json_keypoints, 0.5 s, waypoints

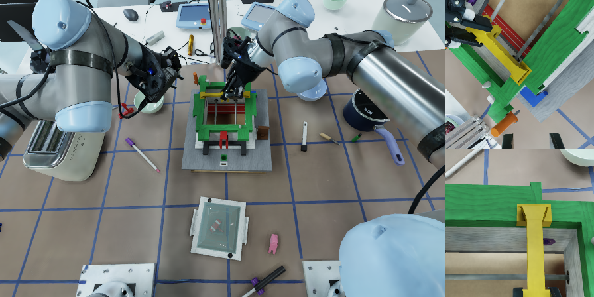R 624 -11 251, 1 53 -84, 100 -2 0, 20. L 604 125 346, 42 -29 -86, -53 69 -49, 28. Camera 182 -28 795, 41 4 -91, -2 -100 -6
{"right": {"points": [622.0, -75.5, 352.6, 603.4, -10.8, 251.2, 643.7, -11.8, 251.2]}, "left": {"points": [553.2, 159.9, 448.9, 591.5, 141.8, 334.1, 616.7, 108.7, 357.7]}}

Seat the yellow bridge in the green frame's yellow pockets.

{"right": {"points": [622.6, -75.4, 342.3, 613.8, -11.0, 241.0, 633.8, -11.5, 240.9]}, "left": {"points": [553.2, 159.8, 449.1, 591.6, 141.4, 334.4, 616.6, 108.7, 357.8]}}
